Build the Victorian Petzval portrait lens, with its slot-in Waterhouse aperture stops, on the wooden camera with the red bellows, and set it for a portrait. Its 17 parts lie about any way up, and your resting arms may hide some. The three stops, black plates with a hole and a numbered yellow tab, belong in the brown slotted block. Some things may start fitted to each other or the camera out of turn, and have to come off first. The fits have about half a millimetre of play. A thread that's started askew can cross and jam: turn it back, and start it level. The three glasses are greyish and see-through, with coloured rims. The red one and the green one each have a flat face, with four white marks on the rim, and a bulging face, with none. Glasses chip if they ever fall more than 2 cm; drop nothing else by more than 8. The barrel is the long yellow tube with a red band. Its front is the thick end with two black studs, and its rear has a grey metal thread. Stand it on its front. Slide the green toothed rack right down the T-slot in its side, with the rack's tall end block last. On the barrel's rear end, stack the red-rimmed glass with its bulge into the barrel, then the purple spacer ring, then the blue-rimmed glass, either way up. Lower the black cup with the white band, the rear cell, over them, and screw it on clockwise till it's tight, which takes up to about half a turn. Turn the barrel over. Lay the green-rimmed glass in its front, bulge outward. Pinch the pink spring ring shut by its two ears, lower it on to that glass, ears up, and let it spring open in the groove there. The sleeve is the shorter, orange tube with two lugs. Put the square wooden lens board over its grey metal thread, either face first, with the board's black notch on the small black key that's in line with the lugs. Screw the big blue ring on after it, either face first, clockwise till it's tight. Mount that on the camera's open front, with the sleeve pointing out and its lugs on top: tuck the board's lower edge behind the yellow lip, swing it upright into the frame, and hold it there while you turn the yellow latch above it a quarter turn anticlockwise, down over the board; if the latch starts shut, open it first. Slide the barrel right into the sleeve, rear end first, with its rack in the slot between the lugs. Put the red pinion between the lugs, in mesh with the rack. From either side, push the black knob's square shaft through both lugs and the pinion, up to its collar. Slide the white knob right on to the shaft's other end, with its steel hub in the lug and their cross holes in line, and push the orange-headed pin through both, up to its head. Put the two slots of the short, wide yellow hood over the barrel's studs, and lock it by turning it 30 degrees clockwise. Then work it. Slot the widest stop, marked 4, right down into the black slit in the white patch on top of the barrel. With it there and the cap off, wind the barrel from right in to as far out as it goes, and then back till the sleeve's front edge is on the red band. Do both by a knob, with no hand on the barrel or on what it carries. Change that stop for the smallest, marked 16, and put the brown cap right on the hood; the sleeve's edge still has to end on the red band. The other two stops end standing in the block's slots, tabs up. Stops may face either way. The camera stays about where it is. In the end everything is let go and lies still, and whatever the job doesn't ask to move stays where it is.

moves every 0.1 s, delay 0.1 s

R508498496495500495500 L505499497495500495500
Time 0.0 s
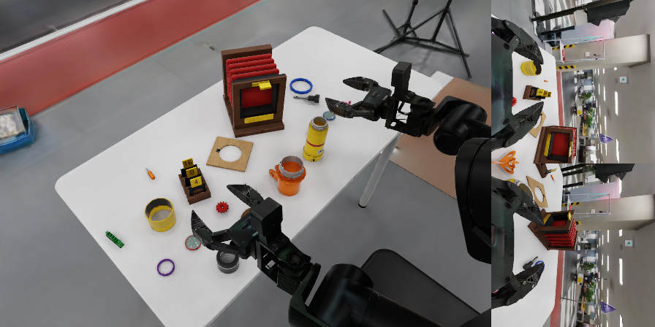C551 R556662451424515563563497578093e668632353 L475659358431511572572503569093e590631265

R516497493490500489500 L511499495490500491500
R520490492489500487500e524494508 L514493493489501490500e493488469
R521490491489501487500e523497519 L514494492488501489500e483488466
R520488490490499486500 L516494494487502490500
R519489489489499486500 L516493495488501489500
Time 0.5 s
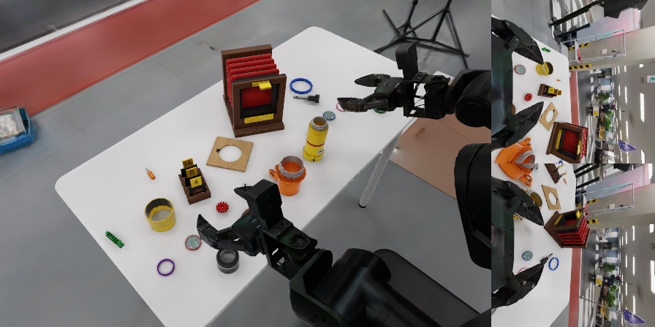C551 R565662447431544557563498577093e674631356 L481660354436537567573503568093e587628256

R519485493490500487500 L514492494488501489500e472503494
R518485494490500488500e477512536 L511489495488501490500e464508502
R517485495489501488500e476510543 L510490493487501491500
R521486500494501491500 L509488495489500491500
R516490505495501490500 L502488499495500496500
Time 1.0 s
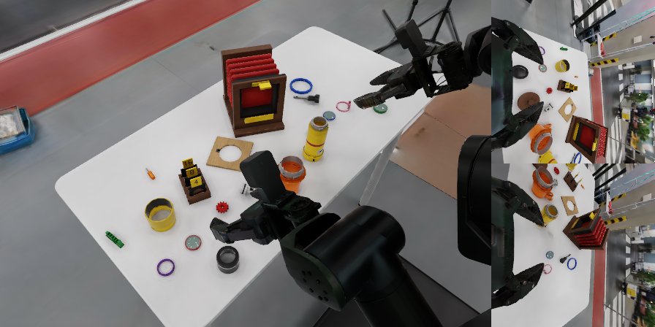C551 R574659439443569544562501578093e668635371 L490661350449566555575502566093e574631258

R522494502491502485500e511483585 L501488500495500496500e460502506
R527491498486501482500e522467603 L510497494489500490500e425489494
R538487497482502478500e538443620 L509494486484500487500e403474482
R547487496480503474500e544424625 L511490482482500485500e393457471
R552493500481504474500e539424607 L508489477482499486500e403453470
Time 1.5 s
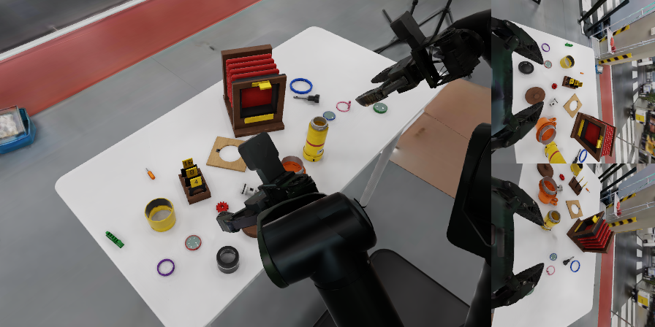C551 R574657436446575539560501580093e672631390 L494660352455573552576500565093e561633262

R557499503483506472500e531424590 L509491471480498484500e405443470
R550501504486506475500e520432567 L507494468479497484500e414439474
R531500505493503483500e509452541 L505498469480497487500e429442480
R513499502496500492500 L502501476484498491500e449452488
R505499499498500497500 L499502491493500497500
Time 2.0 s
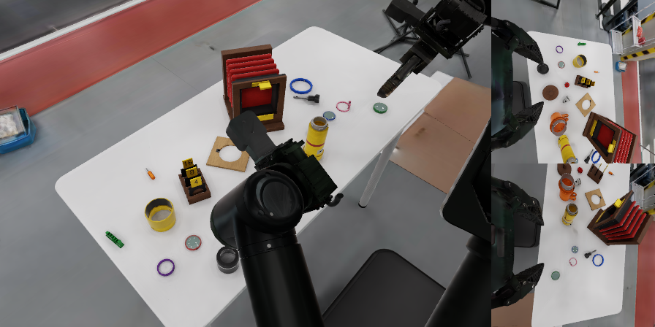C551 R590654434474594520563501578093e683604424 L499656346471589534575499566093e528613251

R502500502e504482510 L503501497496501497500
Re506478511 L506500497495500495500e477472498
R502499502 L505499496494500495500e473465499
L505499495493501496500
Re501490505 L502500498496500498500
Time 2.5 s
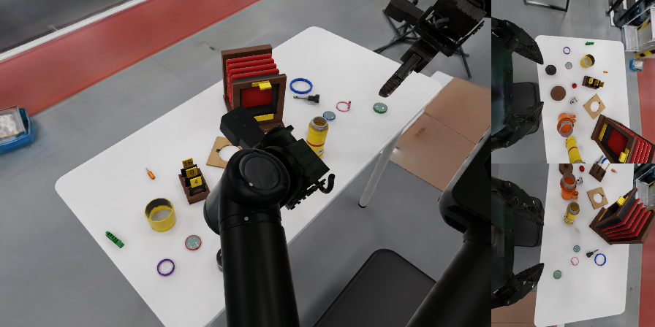C551 R591654435476595520564500577093e684597428 L502656344478594525576500565093e517600250

Re501490505 Le495493500
Le497494498
hold
hold
hold
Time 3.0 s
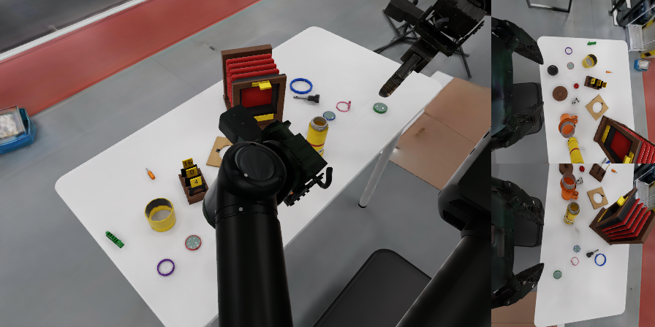C551 R591654435476595520564500577093e683595430 L502656343479595523575500566093e515597251

R488503496499495497500 L487507500503499503493
R476506492498490495500 L474513499505498505493
R469506491497488496492e457506517 L470517496505497505485e511500487
R471505493498489496492e460498517 L469518496505497506487e512503488
R474505495499490495494 L469518495505497506491
R474506493498490495493 L471518496506497505486
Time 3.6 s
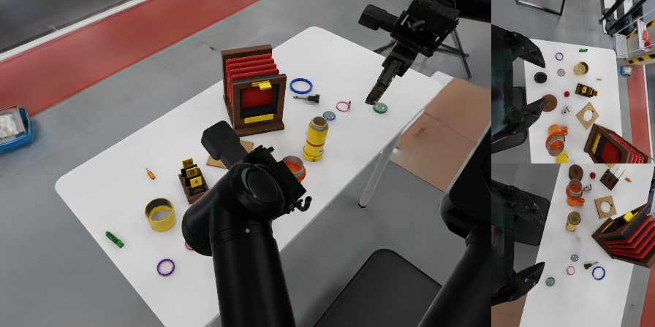C551 R580657431481597513550498587088e667598435 L488662344468589531574502568079e519598247

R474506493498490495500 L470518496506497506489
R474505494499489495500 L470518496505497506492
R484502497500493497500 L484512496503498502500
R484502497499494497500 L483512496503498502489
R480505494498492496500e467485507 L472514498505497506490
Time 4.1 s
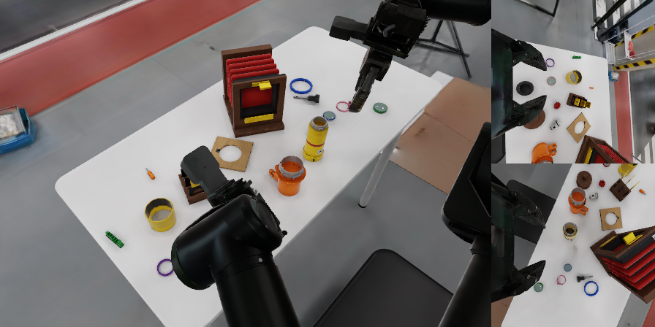C551 R569660427487599507535498594082e649597439 L474669343459583538571503570066e526604244

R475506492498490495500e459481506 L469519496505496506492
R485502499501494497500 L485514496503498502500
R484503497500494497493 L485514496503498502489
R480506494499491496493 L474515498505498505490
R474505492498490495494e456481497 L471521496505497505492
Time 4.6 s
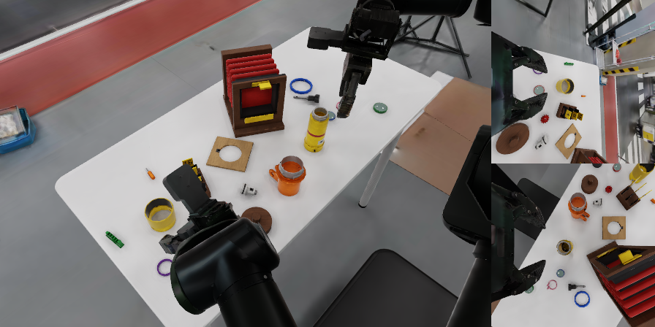C551 R560662424493600504521498598080e634592440 L460675343449574544568504573053e529607243

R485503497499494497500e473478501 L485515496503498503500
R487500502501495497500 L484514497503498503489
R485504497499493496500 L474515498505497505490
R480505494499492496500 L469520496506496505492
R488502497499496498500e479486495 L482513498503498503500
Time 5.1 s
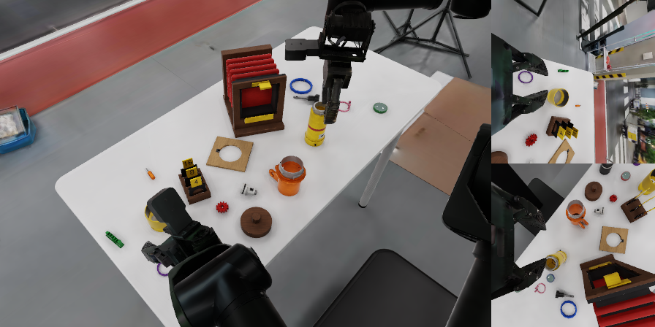C551 R552664421498600500509500600075e618586437 L449681342441566547565504576041e532610245

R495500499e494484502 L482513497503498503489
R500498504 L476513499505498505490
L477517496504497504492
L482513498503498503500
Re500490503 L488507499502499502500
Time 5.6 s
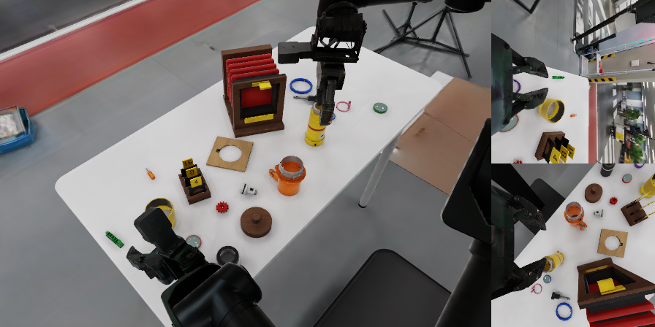C551 R549665420500600499505501600075e613582436 L436688341434556550562503578029e533616251

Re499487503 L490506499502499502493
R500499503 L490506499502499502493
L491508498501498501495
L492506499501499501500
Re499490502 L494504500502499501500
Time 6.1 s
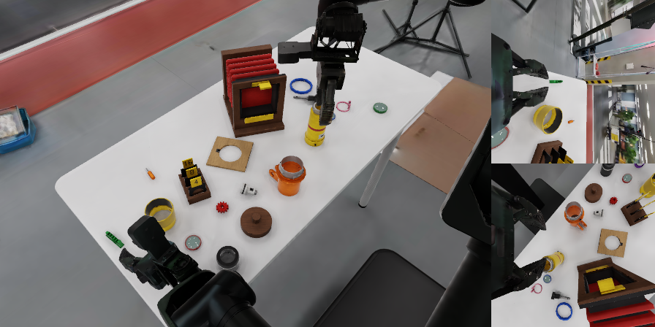C551 R549665420500600499505501600075e613579437 L431690340431552550561503579022e533619254

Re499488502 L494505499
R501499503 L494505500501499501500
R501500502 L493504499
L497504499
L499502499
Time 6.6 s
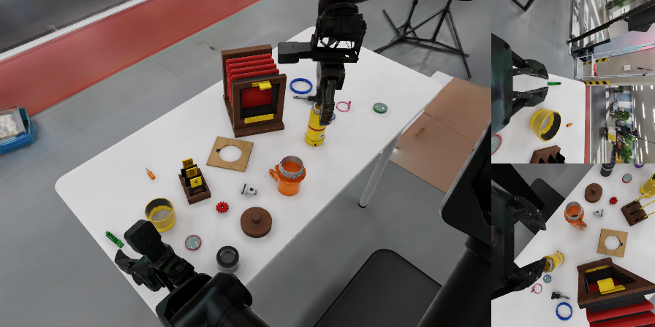C551 R549665420500600499505501600075e613576437 L428692341430550551560503580022e533621257

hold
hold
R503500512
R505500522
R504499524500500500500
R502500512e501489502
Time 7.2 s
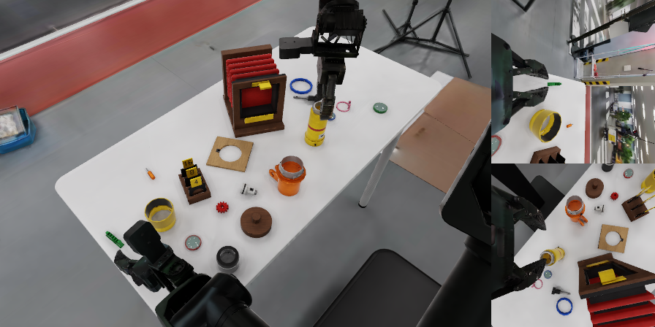C551 R550665427500600500504500600075e614575438 L428692340430550551560503580022e533621258

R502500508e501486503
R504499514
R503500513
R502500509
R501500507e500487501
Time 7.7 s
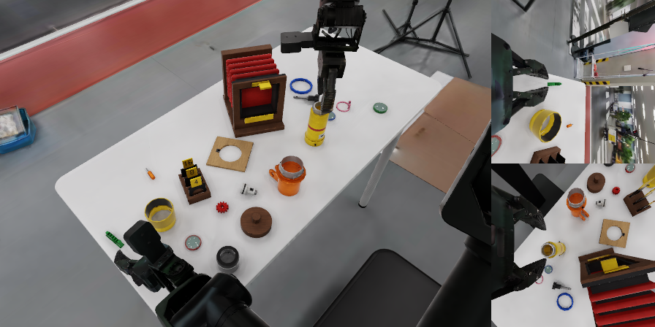C551 R551665432500600500504500600075e614572439 L428693340430550551560503580022e533621258

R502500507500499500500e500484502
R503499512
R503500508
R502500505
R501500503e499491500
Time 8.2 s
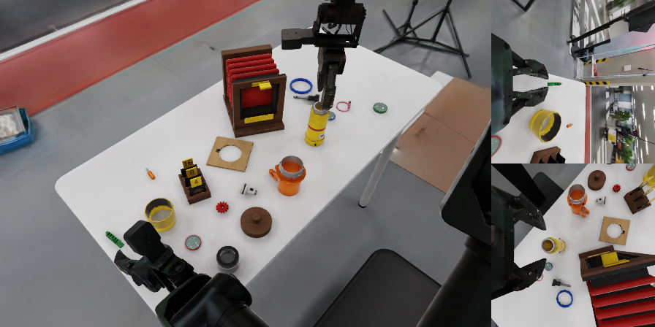C551 R552665436500600500503500600075e614568439 L428693340430550551560503580022e533621258

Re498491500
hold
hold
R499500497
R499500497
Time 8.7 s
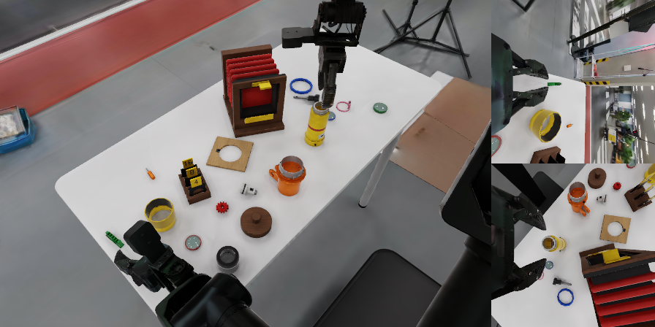C551 R552665437500600500504500600075e614566439 L428693340430550551560503580022e533621258

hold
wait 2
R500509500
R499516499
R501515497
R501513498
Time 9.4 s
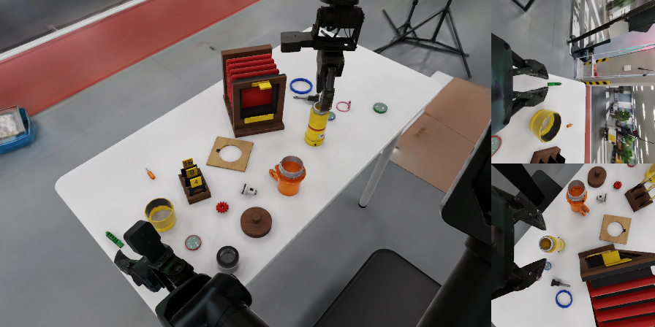C551 R551668436500600500503500600075e614567439 L428693340430550551560503580022e533621258

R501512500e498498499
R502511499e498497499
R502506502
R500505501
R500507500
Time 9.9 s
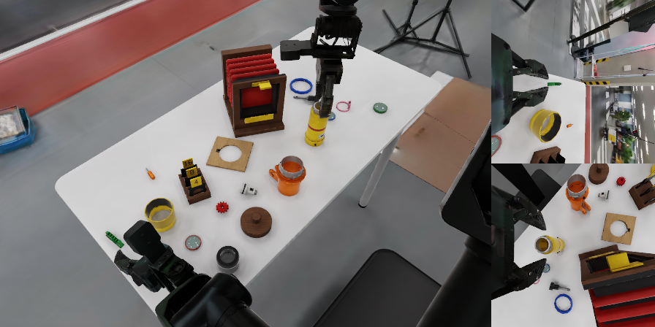C551 R551673436500600500503500600075e613568438 L428693340430550551560503580022e533621258

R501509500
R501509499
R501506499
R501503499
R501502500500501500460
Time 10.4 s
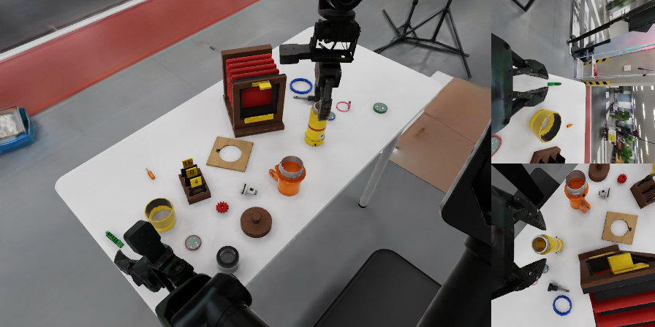C551 R551675436500600500503500600075e612569438 L428693340430550551560503580022e533621258

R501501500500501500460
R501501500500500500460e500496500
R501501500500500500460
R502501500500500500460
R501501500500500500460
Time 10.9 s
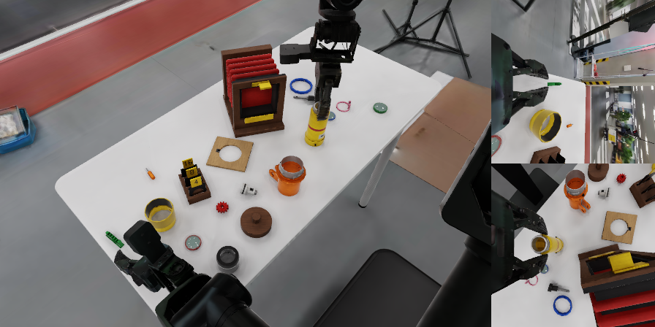C551 R551675436500600500504500600054e612568438 L428693340430550551560503580022e533621258

hold
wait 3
R501495500
R501488500
R500483501
R497481502
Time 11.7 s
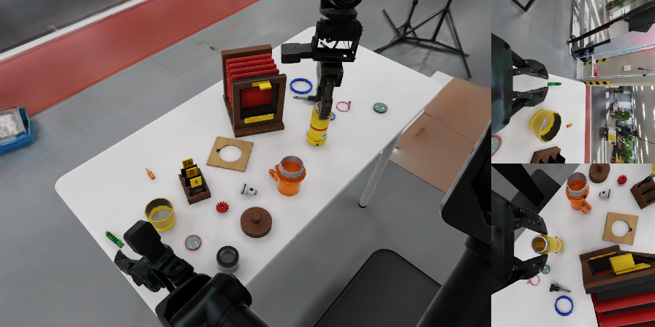C551 R552674435501600500504500600054e613567438 L428693340430550551560503580022e533621258

R497488501
R498494501
R499497501
R499498501
R499498501
R498497501
R498497501
R499498500
R499498500
R498497500
R498497501
R498498501
R499498501
R499497500
R498497500
R498498500
R498498501
R498498500
R498497500
R499497500
R499498500
R498498500
R498497500
R498497500
R498498501
R498498501 L495504506
R498498501 L490507511
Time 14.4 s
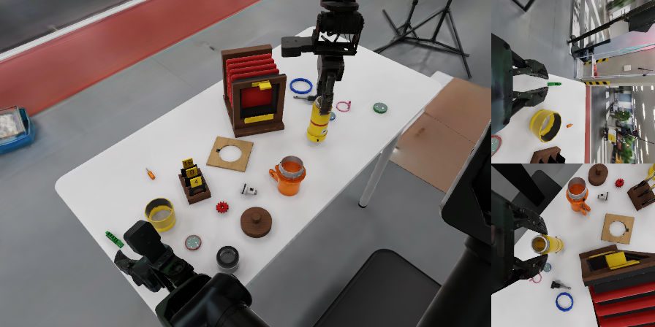C551 R552670436500600500504500600054e613565439 L427693341430550551560503580022e533621258

R499498500 L492504510
R499497500 L492503508
R498497500 L492504507
R498498500 L493504507
R498498500 L495502505
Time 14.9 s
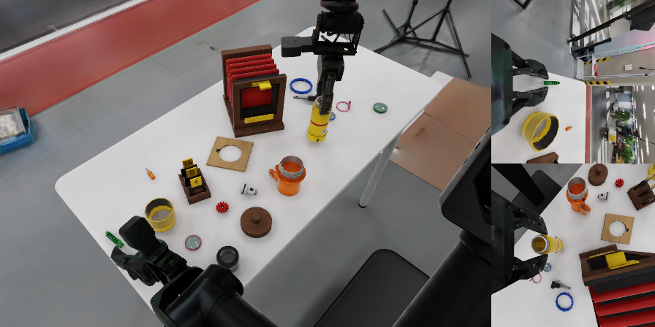C551 R552670436500600500504500600054e613565439 L423696345430550551560503580022e530623265

R499498500 L495503504
R499498500 L495504504
R498497500 L494503504
R498497500 L495502504
R498498500 L497501502
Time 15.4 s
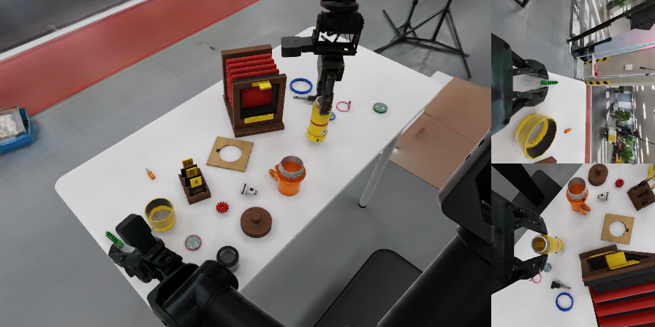C551 R552670436500600500504500600054e613565439 L421697347430550551560503580022e529624269

R499498501
R499498501
R498498500
R498497500
R498497500
R498498501
R499498501
R499498500
R498497500
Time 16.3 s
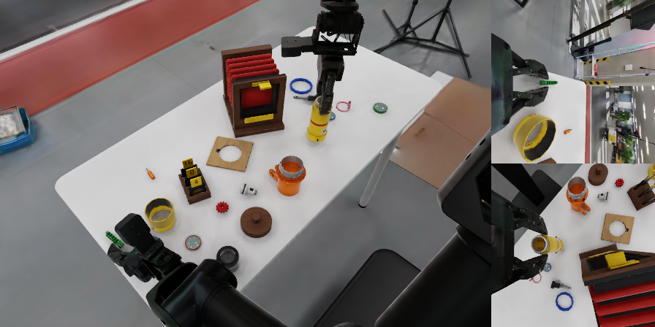C551 R552670436500600500504500600054e613565439 L420698347430550551560503580022e528624270

R498497500
R498498500
R499498500
R498498500
R498498500
R499498500
R499498500
R498497500
R498497500
R498498500
R498498500
R498498500
R499498500
R499498500
R498498500
R499498501 L500501500
R499498500 L500502500
R499498500 L500503500
R499498500 L500503500
R499498500 L500503500
R499498500 L500503500
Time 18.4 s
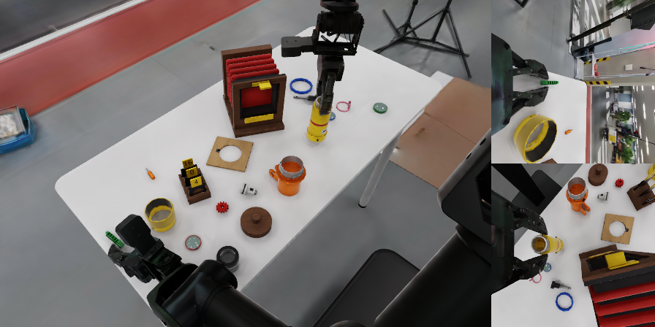C551 R552670436500600500504500600054e613565439 L420699347430550551560503580022e528624271

R499498501 L500503500
L501504500
L501505500
L501506499
L500500500
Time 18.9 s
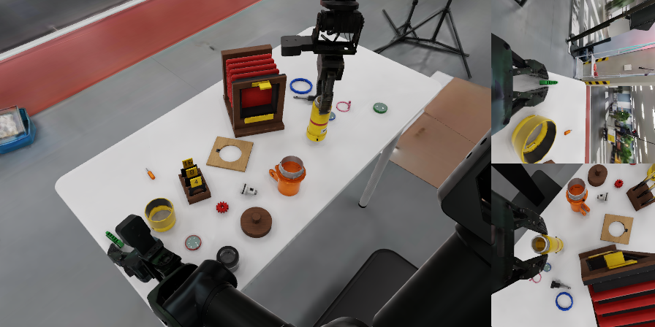C551 R552670436500600500504500600054e613565439 L420699348429549551560503580022e528624272

L500500500500500500500
hold
L501502499
hold
L502499498500500499500
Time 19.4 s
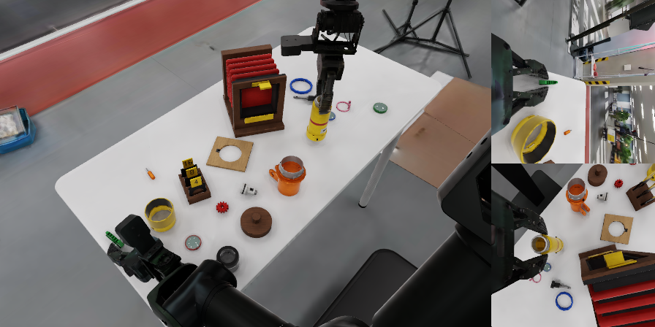C551 R552670436500600500504500600054e613565439 L420699348429549551560503580022e528624272

L504496497499500498500
L503497496
L500498498
L500501498500499500479
L500500498500499500479
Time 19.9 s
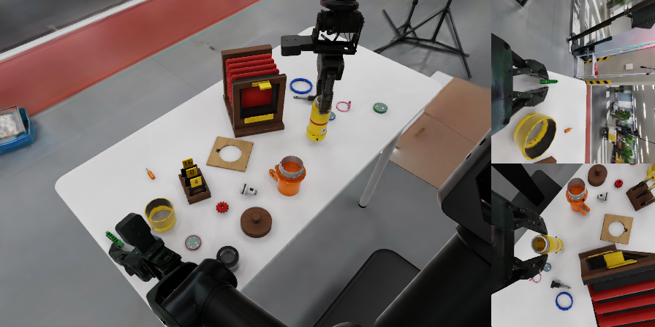C551 R552670436500600500504500600054e613565439 L421698348430550551560502580018e528624270

L500500499500500499487
L500501499500500499494
L499500499500500500494
L499500498500500500494
hold
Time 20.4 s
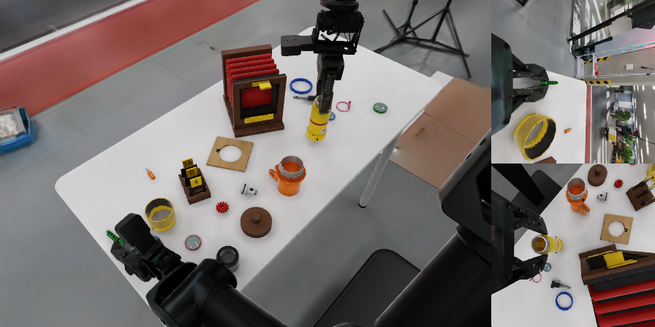C551 R552670436500600500504500600054e613565439 L421698348430550551560502580008e528623269

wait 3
L500486499
L501473499
L509468493495504503494
L519472487491508505494
L519483487492507504494
L519488490491509505494
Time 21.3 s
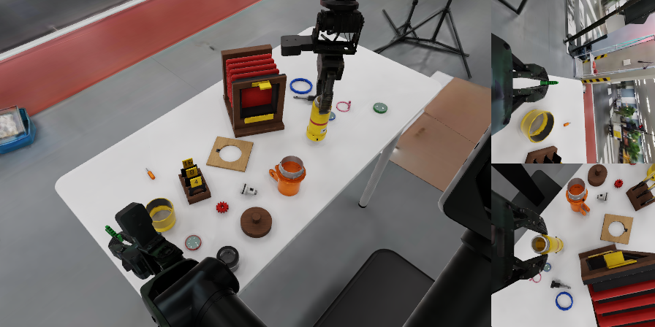C551 R552670436500600500504500600054e613565439 L425686344432552551564510576008e527617257

Re497493499 L522488490488512506494
Re497492499 L520489493487513507494
L518491498487513507494e495481485
L517493500487513507494
R500501498 L517493501488513506494
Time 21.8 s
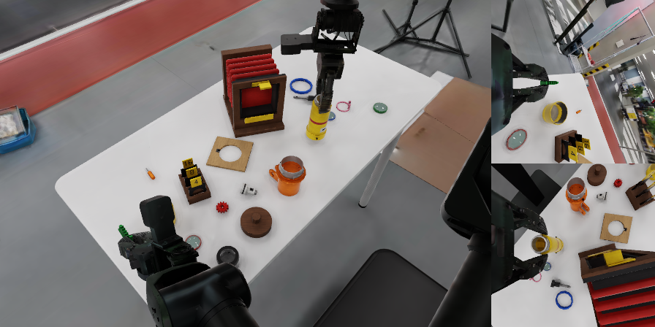C551 R551669437500600500504500600054e613563439 L434680341436556554576533556008e525606247

R500501498 L516493500488514507494
L517494501488514507494
L517494500487514506494
L517493501487514506494
L517493501488514507494
